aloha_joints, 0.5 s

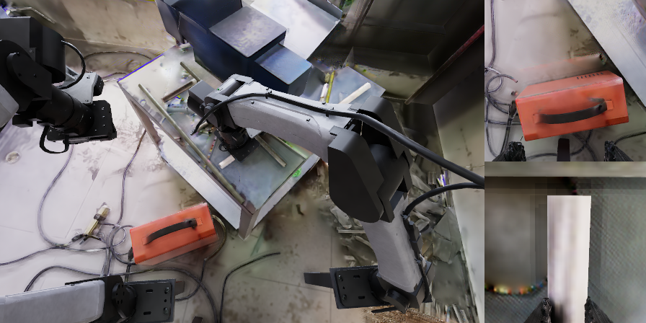R joints 45 135 110 -66 13 98, 346 12 27, 16 -17 -97, -80 -60 -2, 16. L joints 5 87 75 -61 0 -1, 327 309 160, 28 3 -96, 9 -100 0, 39. Camera 48 44 591, 42 -5 -91, -6 -100 3
[0.083, 1.525, 1.309, -1.067, -0.001, -0.012, 0.41, 0.788, 2.353, 1.922, -1.146, 0.232, 1.705, 0.17]

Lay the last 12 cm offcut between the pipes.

[0.083, 1.525, 1.309, -1.066, -0.001, -0.012, 0.42, 0.789, 2.353, 1.884, -1.128, 0.230, 1.705, 0.00]
